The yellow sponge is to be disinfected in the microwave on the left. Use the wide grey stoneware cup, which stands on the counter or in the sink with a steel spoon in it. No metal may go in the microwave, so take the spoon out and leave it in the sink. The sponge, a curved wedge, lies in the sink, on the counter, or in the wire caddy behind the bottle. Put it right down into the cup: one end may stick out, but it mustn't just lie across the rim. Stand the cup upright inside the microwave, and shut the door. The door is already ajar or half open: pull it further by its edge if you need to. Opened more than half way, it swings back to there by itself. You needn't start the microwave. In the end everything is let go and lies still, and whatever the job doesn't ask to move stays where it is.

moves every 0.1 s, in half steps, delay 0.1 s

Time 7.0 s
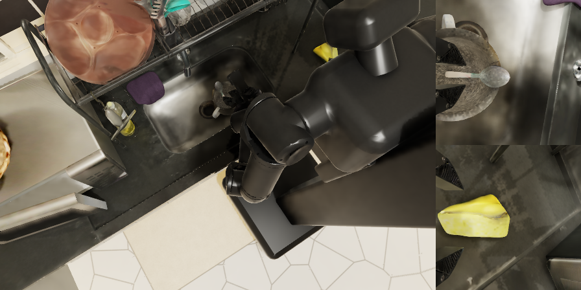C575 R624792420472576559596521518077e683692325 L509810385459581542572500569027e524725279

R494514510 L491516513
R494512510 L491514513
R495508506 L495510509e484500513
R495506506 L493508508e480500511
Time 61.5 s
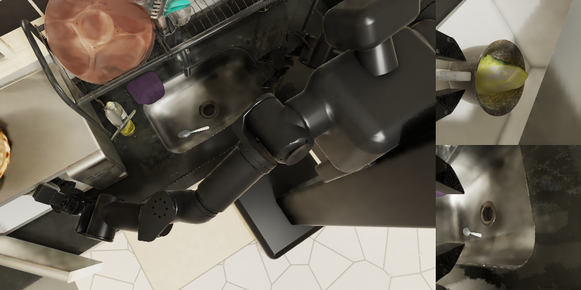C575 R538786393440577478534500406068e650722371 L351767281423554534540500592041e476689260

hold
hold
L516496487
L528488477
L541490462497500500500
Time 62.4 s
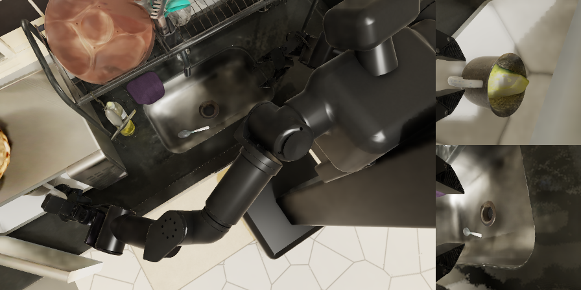C575 R538786393440577478534500406068e650722371 L362763271420552531537500593041e486685246

L553520445502486507500
L554522449503486505500
L554516449502486507500
L555512452502486507500
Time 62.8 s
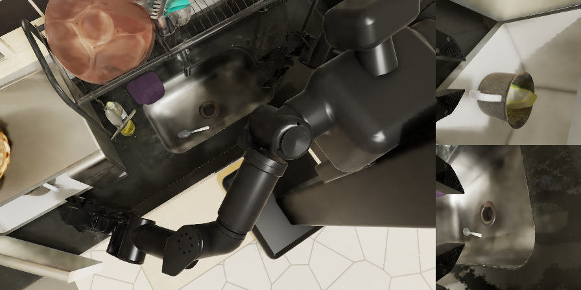C575 R538786393440577478534500406068e650722371 L371766262415546524527500596041e496687240

L557512452502488504500
L558506455502490504500
L559504453500490503500e561504476
L559504453500490503500e561504479
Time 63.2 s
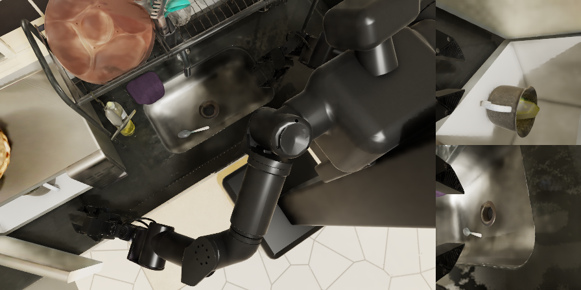C575 R538786393440577478534500406068e650722371 L382767253412543518520501598041e506688235

L559502453503490503500
L559502453500490503500
L559502453500490503500
L558502455500492503500
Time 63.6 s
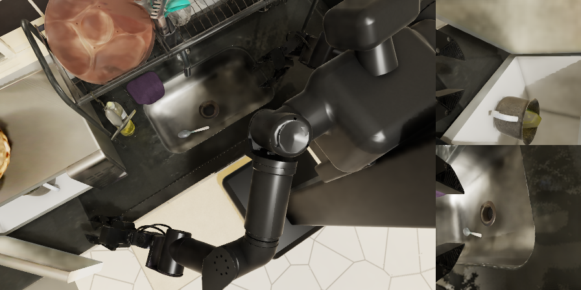C575 R538786393440577478534500406068e650722371 L393767245410541512513500599041e516688232

L555502455500492503500
L536500470500494503500
L531500476500494503500
L530500478
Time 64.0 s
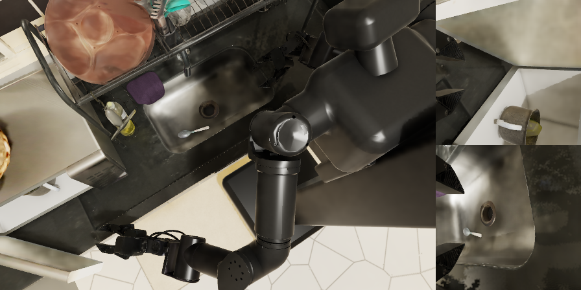C575 R538786393440577478534500406068e650722371 L400767238408539508509500600041e524687230

L534504476500494500500
L527502481
L522500487e526506501
L516500487500498503500e521506503
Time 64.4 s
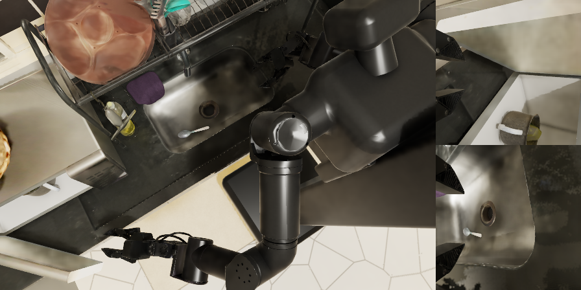C575 R538786393440577478534500406068e650722371 L406767235408539507507501600041e527687230

L515498486
L513502491
L515502489500496500500
L515500486
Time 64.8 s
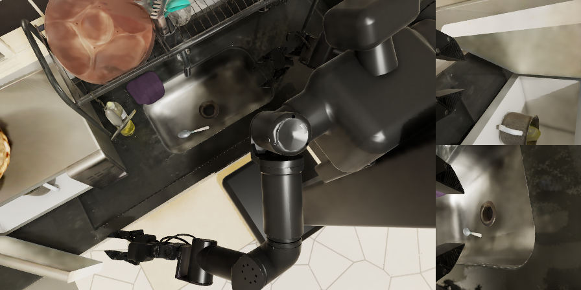C575 R538786393440577478534500406068e650722371 L408767233407537505505500600041e530687230

L511500494
L505500497
hold
hold
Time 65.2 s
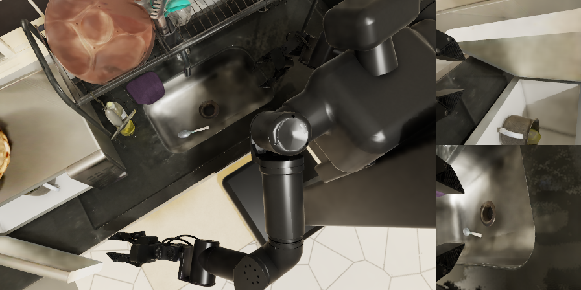C575 R538786393440577478534500406068e650722371 L409767232407537504504500600041e531687230

hold
L496496478
L490494454500498500500
L484490430
L484488430500496500500
L483488427
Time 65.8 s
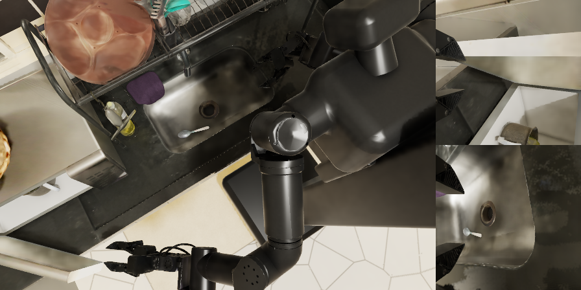C575 R538786393440577478534500406068e650722371 L407766221407538503503499600041e529687230

L482488429499496502500
L481488428
L482488429500496500500
L479488429
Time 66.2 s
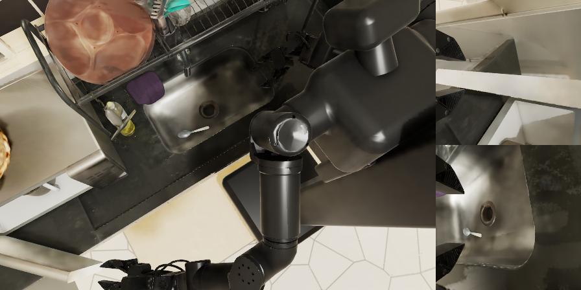C575 R538786393440577478534500406068e650722371 L405764207407538501501500600041e525688230

L475486431499496502500
L458486445
L442488460
L428488488502502501500
